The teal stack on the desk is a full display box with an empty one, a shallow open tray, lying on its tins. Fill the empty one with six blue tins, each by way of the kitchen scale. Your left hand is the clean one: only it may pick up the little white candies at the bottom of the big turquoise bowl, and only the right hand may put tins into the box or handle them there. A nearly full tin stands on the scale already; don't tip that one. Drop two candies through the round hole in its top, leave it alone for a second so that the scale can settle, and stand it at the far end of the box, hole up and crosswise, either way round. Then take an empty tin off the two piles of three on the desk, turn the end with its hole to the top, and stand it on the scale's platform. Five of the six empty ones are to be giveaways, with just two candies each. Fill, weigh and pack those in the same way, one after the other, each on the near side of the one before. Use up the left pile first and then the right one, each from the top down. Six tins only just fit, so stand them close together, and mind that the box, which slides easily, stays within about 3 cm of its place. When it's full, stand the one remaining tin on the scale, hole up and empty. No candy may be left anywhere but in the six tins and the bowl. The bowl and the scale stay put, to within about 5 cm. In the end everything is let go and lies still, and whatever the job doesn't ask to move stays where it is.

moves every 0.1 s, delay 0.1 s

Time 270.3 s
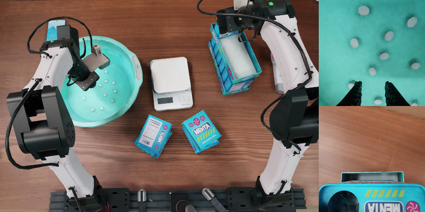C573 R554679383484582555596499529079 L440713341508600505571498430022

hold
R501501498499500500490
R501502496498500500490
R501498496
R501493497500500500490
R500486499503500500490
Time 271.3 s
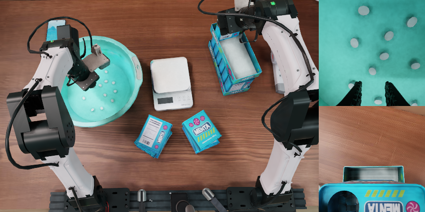C573 R555678381485583553596499529079 L440713341508600505571498430022

R499492511506501501490
R499495510505501501490
R499499509504501500490
R499503508502501500490
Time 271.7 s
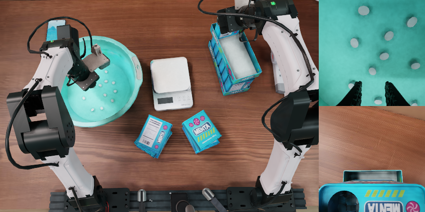C573 R555677383484582556596498529079 L440713341508600505571498430022

R499504507
R499504507
R499504507
R499504507
R499504507
R499504507
R499504505
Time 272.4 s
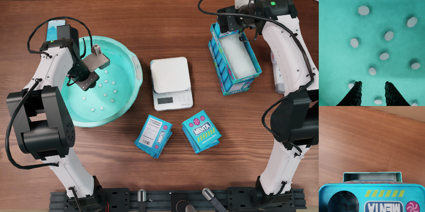C573 R554677383484581557596498529079 L440713341508600505571498430022

R499505504
R499506503
R499505502
R499502501
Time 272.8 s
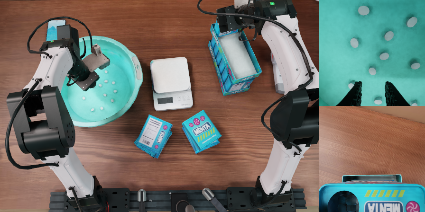C573 R554679384484581556596498529079 L440713341508600505571498430022

hold
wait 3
R500498502
R500498503502500500490
R500499504
